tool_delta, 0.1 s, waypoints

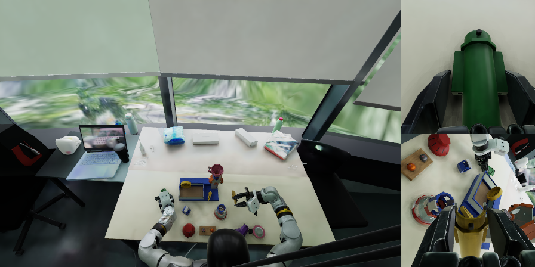R 171 839 370, -87 49 3, -36 -68 64, 29. L -201 1005 469, -33 51 80, 92 -1 38, 48. Camera 1016, 0 71 70, 100 0 0

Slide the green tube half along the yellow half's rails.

R508513501485514527471 L532512460483501500457
